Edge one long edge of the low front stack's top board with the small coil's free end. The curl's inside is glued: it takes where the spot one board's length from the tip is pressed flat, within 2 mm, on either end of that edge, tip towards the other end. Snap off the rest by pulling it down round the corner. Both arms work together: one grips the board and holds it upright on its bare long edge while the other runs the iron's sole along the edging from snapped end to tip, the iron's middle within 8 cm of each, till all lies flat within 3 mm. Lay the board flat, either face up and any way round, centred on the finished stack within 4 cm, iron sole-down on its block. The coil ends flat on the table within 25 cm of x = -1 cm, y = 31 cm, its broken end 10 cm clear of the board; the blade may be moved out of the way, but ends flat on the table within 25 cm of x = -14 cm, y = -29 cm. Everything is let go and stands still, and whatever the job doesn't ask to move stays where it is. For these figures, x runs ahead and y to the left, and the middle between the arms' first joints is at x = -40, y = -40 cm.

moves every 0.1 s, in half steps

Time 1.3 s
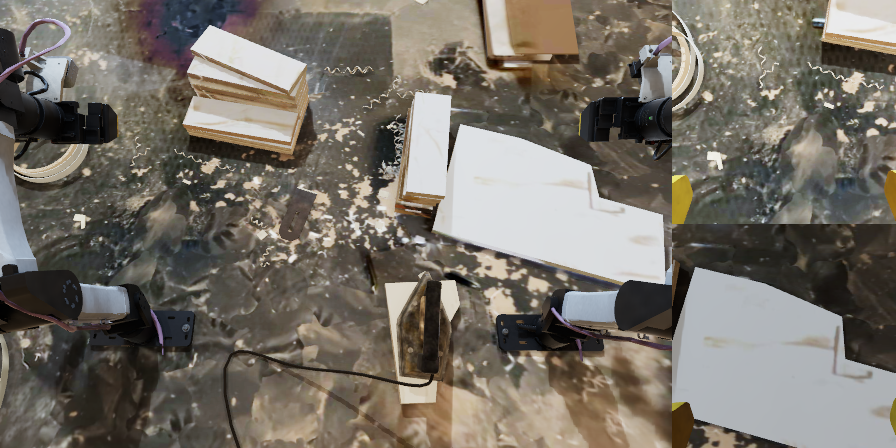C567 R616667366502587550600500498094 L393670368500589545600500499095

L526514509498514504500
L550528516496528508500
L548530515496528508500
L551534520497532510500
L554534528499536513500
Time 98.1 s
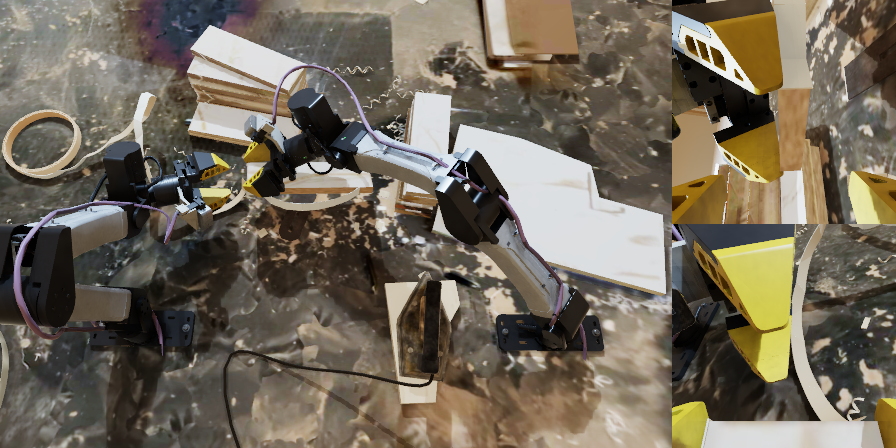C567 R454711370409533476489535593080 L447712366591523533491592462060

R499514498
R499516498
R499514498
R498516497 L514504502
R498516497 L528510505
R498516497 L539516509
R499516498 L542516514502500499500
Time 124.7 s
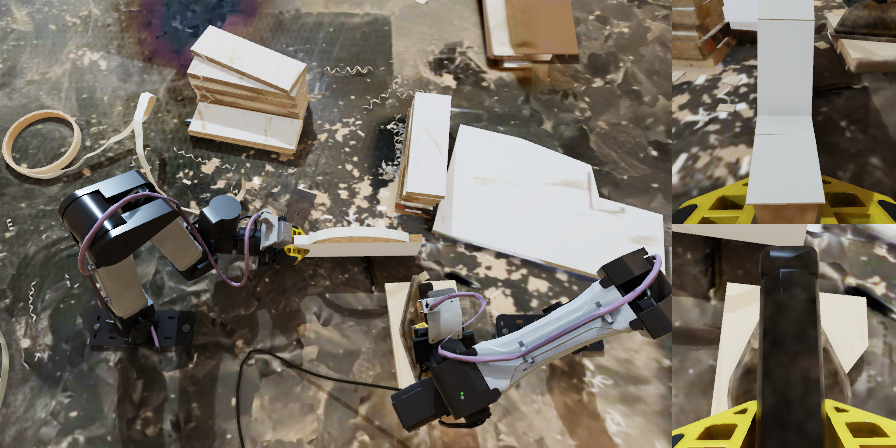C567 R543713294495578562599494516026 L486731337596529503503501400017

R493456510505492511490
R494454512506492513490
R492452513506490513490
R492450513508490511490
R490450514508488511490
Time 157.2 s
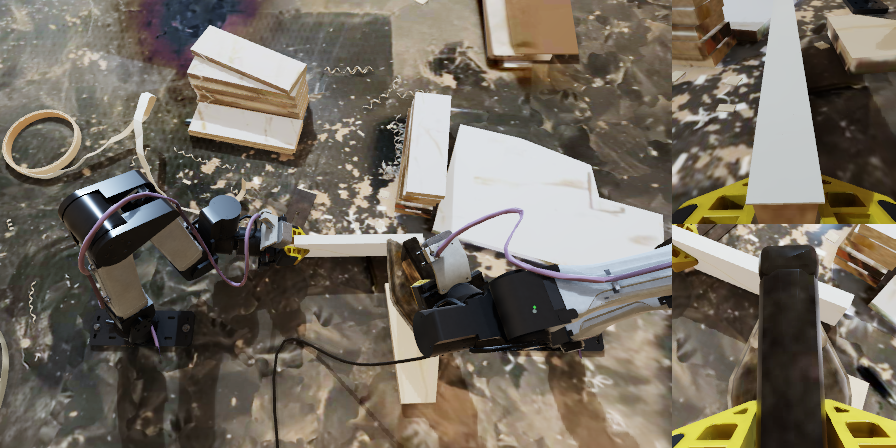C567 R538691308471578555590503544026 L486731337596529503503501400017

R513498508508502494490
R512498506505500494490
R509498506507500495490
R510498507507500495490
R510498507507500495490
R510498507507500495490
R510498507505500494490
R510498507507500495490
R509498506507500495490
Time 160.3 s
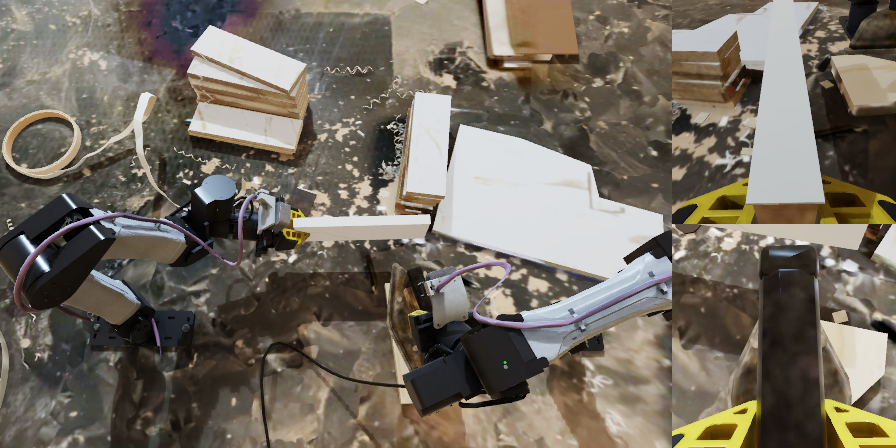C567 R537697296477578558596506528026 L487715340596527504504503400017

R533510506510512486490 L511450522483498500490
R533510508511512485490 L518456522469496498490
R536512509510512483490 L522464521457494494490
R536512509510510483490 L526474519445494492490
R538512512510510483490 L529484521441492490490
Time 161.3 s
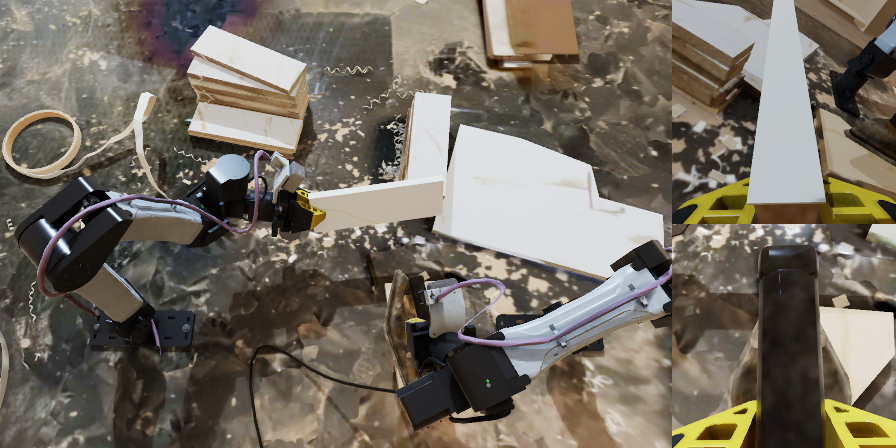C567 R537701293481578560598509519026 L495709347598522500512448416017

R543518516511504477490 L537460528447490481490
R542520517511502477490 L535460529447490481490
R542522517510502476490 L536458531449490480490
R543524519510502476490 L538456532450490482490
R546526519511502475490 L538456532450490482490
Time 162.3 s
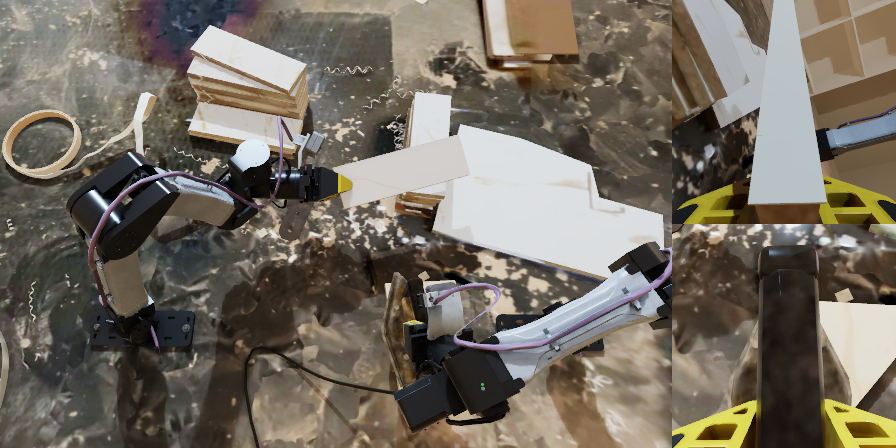C567 R536704293481578560598511517026 L509704359600508501508405470017

R546526519511500475490 L561476586464486487490
R547524521511500475490 L547478570476488490490
R547522521511500475490 L545482571479488491490
R548524520511502475490 L548488574477490492490
R548522520511502475490 L543494568481490494490
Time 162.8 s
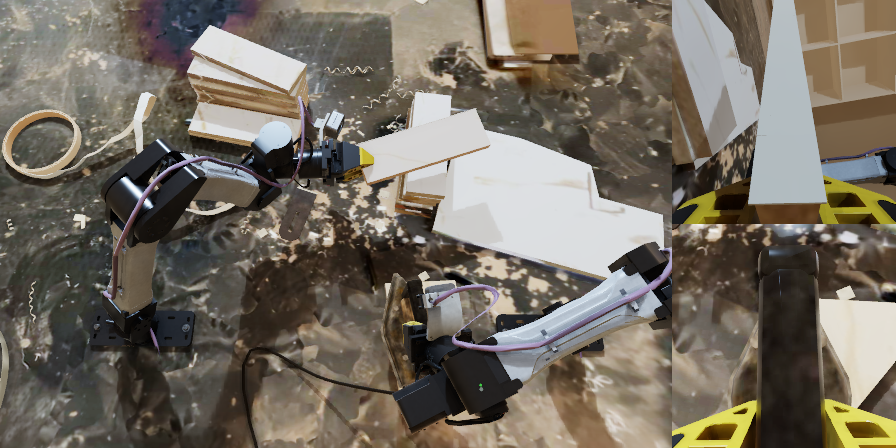C567 R536705293481578560598511517026 L519701370600502503503401485017

R548522520511502475490 L540502570478490496490
R547522521510500473490 L536504568479488498490
R548522520510500473490 L537502572480488497490
R548522520510500473490 L528512564483488497490
R548524520512500472490 L520520552487488499490
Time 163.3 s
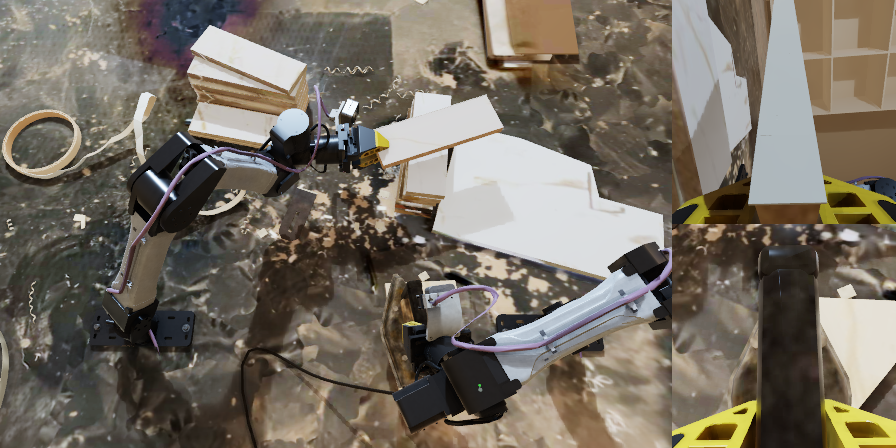C567 R536706293481578560598512516026 L526703379600501504501400496017

R548524520512500472490 L514524544490490500490
R548522520512500472490 L511518536493490500490
R548520520510500473490 L508510531496490498490
R549520521510500473490 L504506529499490498490
R549520521510500473490 L502506528500490497490
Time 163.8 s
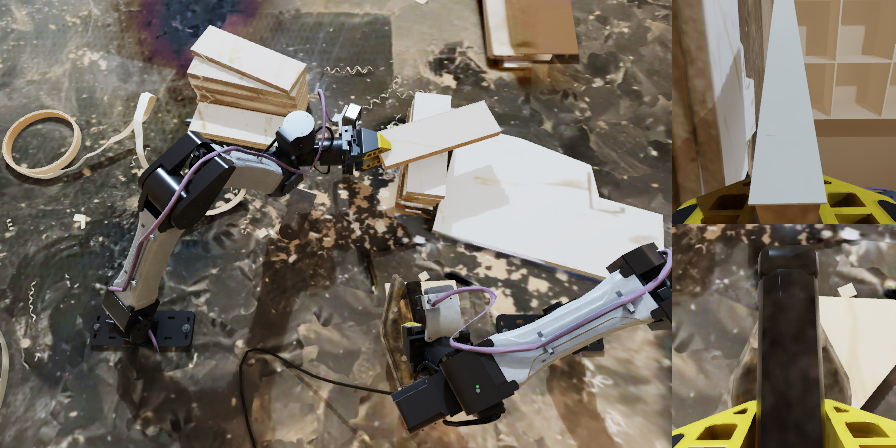C567 R536707293481578560598511516026 L527708381600503504503400502017

R549520521510500473490 L502506528502490496490
R549520521510500473490 L501506526504490495490
R549518521510500473490 L501498526507490495490
R549518521510500473490 L501490526508490494490
R549518521510500473490 L501482526508490494490
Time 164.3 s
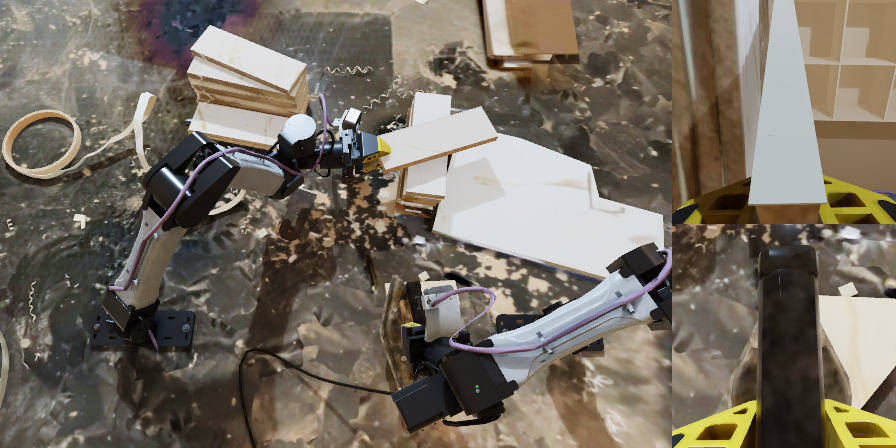C567 R536707293481578560598511516026 L527712381600504505504400504017

R549518521510500473490 L501482526508490494490
R551518520510500473490 L501482526508490494490
R552518522512500472490 L501482526508490494490
R552518522512500472490 L501482526508490494490
R551516523512500472490 L502484523508492494490
R549516521510500473490 L500490514507494495490
R549516521510500473490 L500498507
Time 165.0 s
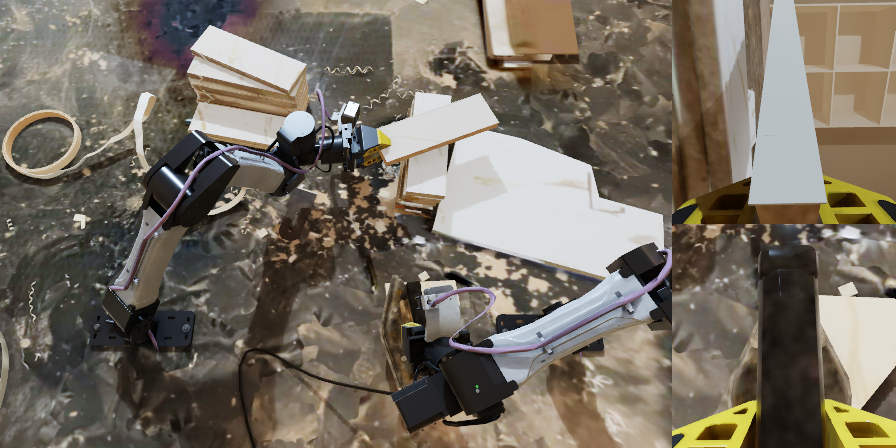C567 R536707293481578560598511516026 L527710384600501509501400501017

R549516521510500473490
R549516521510500473490
R549516521510500473490
R548514520511500475490
R542506517508500477490
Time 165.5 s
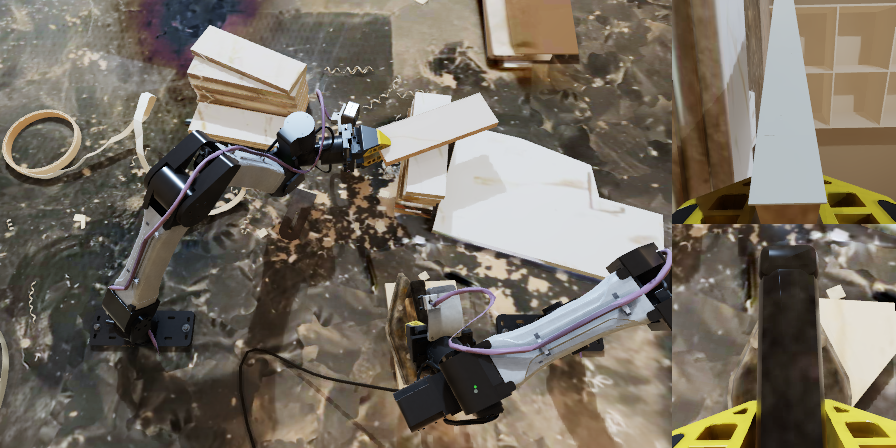C567 R538709294485577561598507516026 L527710384600501509501400501017

R531502512507500483490
R526500509505500487490
R523500508505500487490
R523500508505500487490
R523500508505500487490
R523500508505500487490
R523500508505500487490
R523500508505500487490
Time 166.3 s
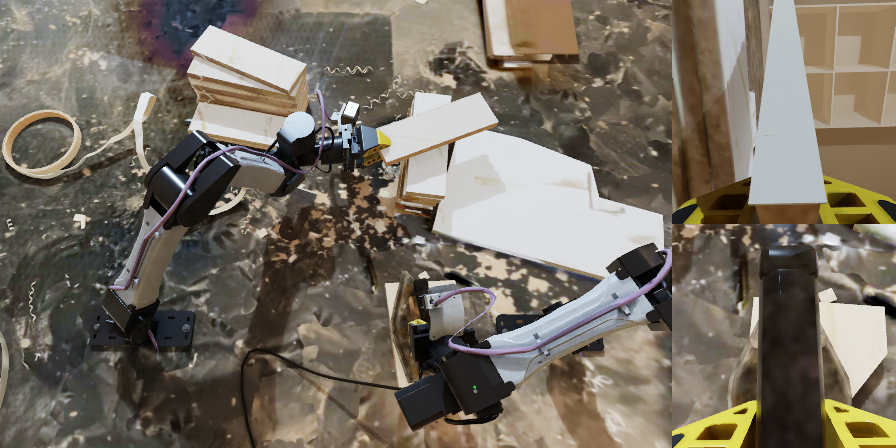C567 R540709295487577562599504517026 L527710384600501509501400500017

R520500508505500489490
R515500504501500492490
R511500502
R508500501
R508502501
R508500501
R508500501
R508500501
R508502501
R508502501
R508500501
R508502501
R508500501
R511506502 L499506498
R511512502 L499514496
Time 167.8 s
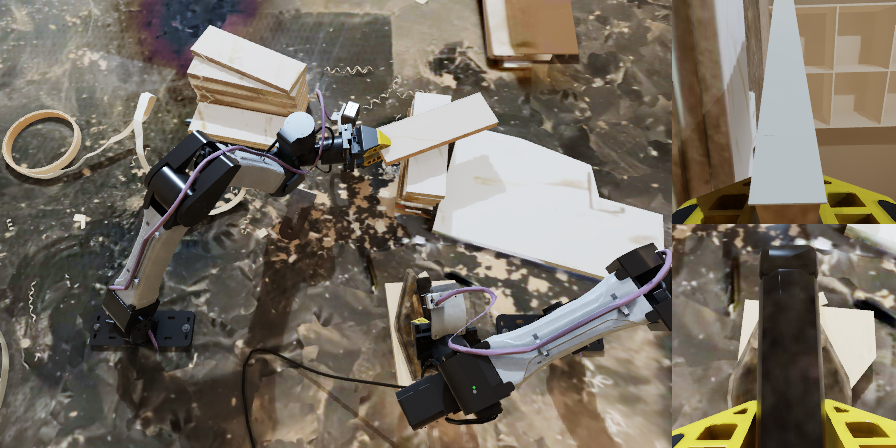C567 R541709295489576563599501517026 L527710384600501509501400500017

R514518502 L498520494
R510520500 L495526493
R506518498 L494526495
R502516496 L494526492
R499512496 L494522492
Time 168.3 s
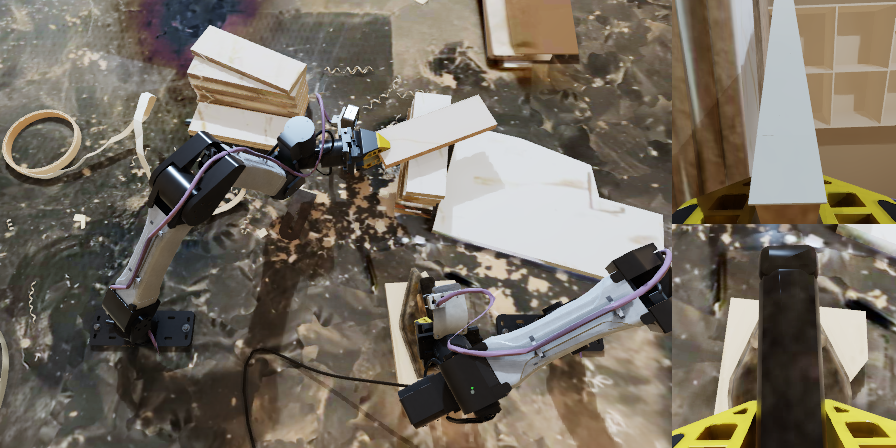C567 R543712296491576564599498517026 L527713385600500509500400499017

R499512496 L494524492
R499514496 L491526491
R499516496 L493530490
R499518496 L493532490
R499514496 L494528492
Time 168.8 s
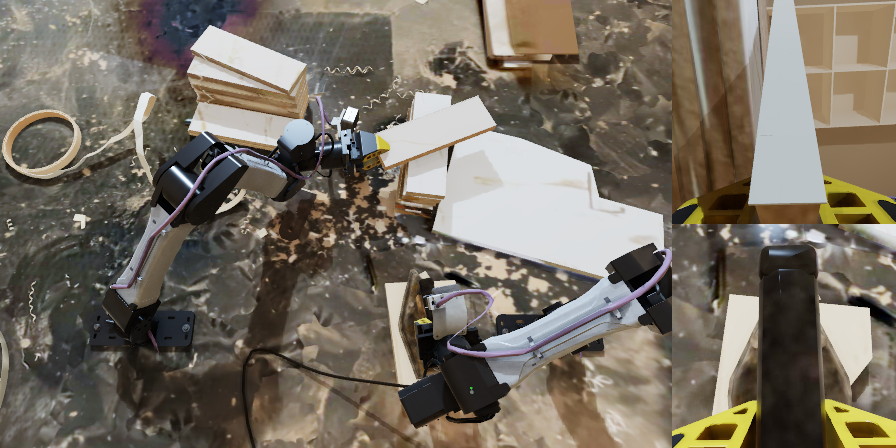C567 R543714296490576564599499517026 L527714385600499509499400499017

R499510496 L494524492495500503490
R499508496 L494520492
R499508496 L494516492
R499506496 L494516492
R500506497 L494518492495500503490
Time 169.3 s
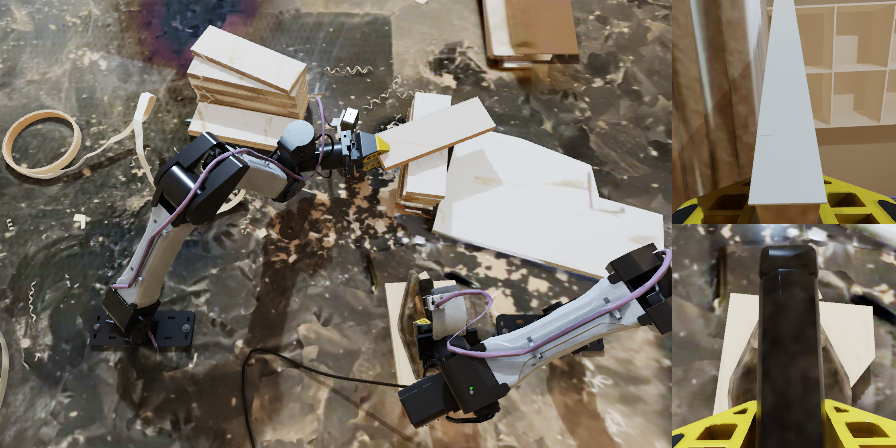C567 R543714296490576564599499517026 L527715384600499509499400499017

R500506497 L494518492495500503490
R502506496 L494518492495500503490
R500506497 L494516492495500503490
R500506497 L497512495
R502506496 L498504497
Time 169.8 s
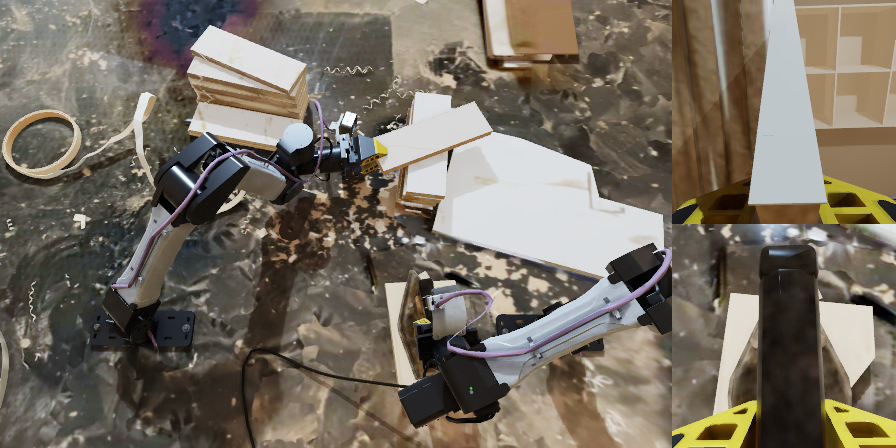C567 R543714296490576564599499517026 L526717384600501510501400500017

R500506497
R500506497
R500506497
R502506496
R500506497
R500506497
R502506496499500498540 L500500500498502501529
R500506497499500498540 L500500500498502501529
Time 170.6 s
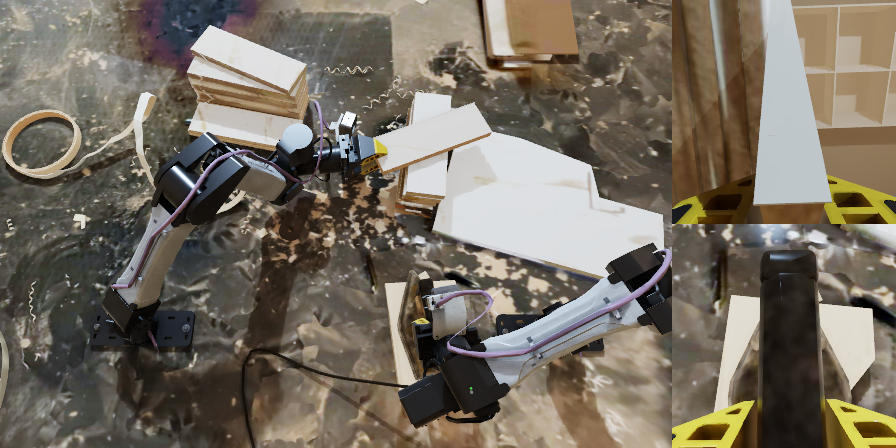C567 R543714297489575565599499517047 L526716384600499510499400499032

R501506494497500500537 L499502498498502501523
R501512487492502499507 L499512498493500505500
R503512483489504498500 L493516500493500507500
R503508480487504499500 L487520499491502509500
R504492478485504503500 L466524497490502510500
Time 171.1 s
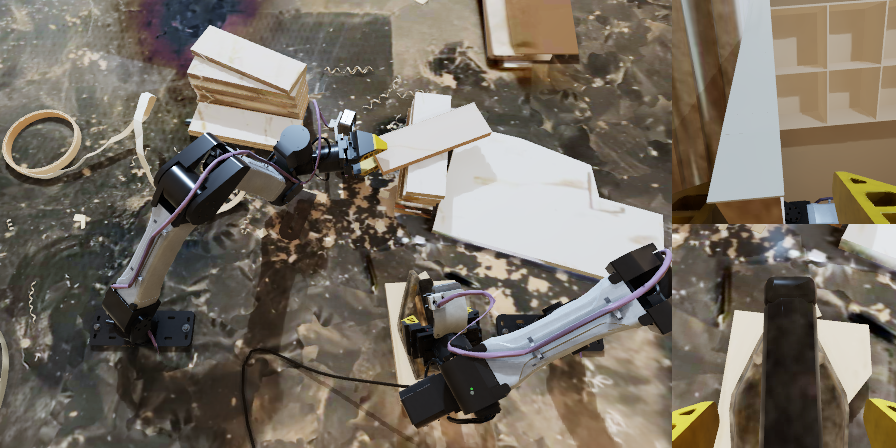C567 R543712298488572568598499518069 L526715383599496510497400496044

R503476476485504506500 L451522493490502510500
R504460475484504509500 L433510496490502510500
R505454477485504510500 L428490499492502506500
R509456479486504508500 L432454497495502503500
R512460479487504506500 L435434492497504502500
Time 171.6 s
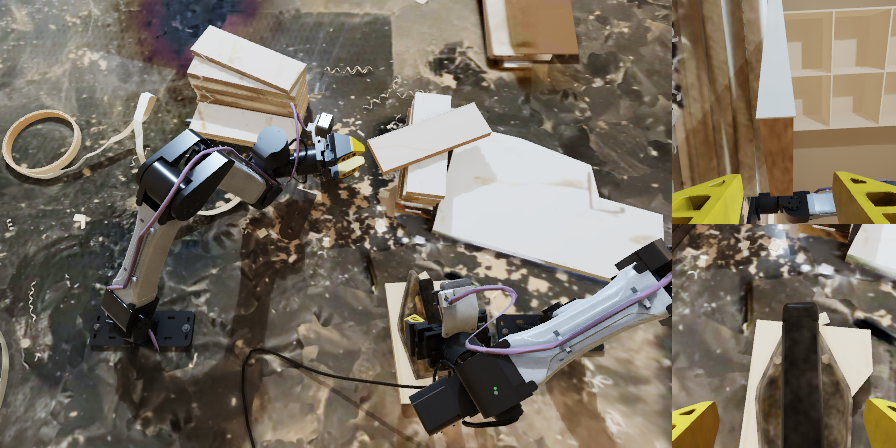C567 R542700296481572567598508519069 L513715383599498512499400498044

R512480482488504501500 L451436490495506503500
R510498483489504498500 L465454493492506506500
R510514486487504495500 L475484493487506509500
R506518484487504495500 L481510491482504513500
R503520483486504498500 L484520494480504514500
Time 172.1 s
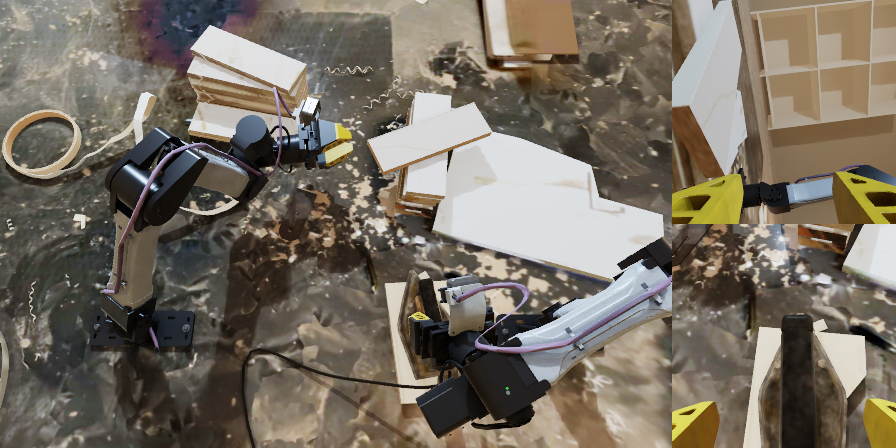C567 R543697296481571568598509519069 L508702382599494510495400493044

R502520482486504498500 L483514497482502513500
R502520482484504499500 L483508500482502513500
R502520482483504497500 L482506498484502512500
R502520482485504496500 L484508499484502512500
R502520482485504496500 L489516498482502513500
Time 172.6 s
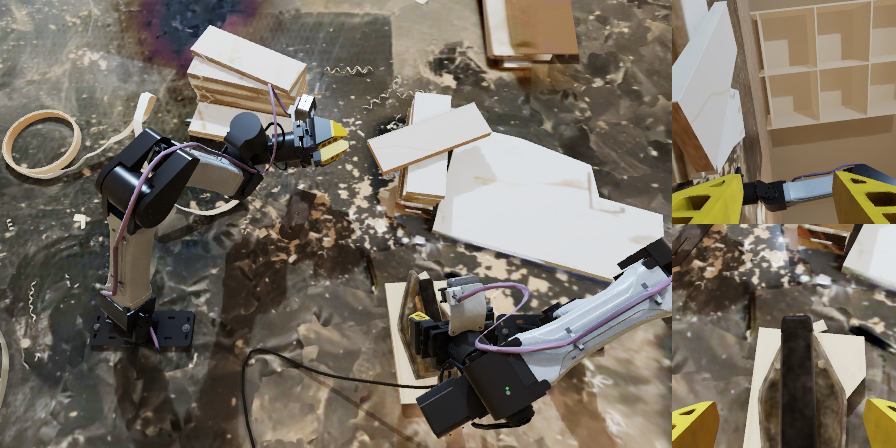C567 R543696296481571568598509519069 L506700382599494510495400493044

R502520482483504497500 L492522499482504513500
R502522482483504497500 L494524499482504513500
R502522482486504498500 L494524499484502512500
R502522482483504497500 L494524499484502512500
R502522482483504497500 L493522500484502512500
R502522482485504496500 L493522500484502512500
R503522480485504496500 L494522499484502512500
R502522482483504497500 L493522500484502512500
R502522482483504497500 L493522500484502512500
R502522482483504497500 L494522499484502512500
R501522480483504497500 L494522499484502512500
R501522480483504497500 L494522499484502512500
R501522480484504499500 L494522499484502512500
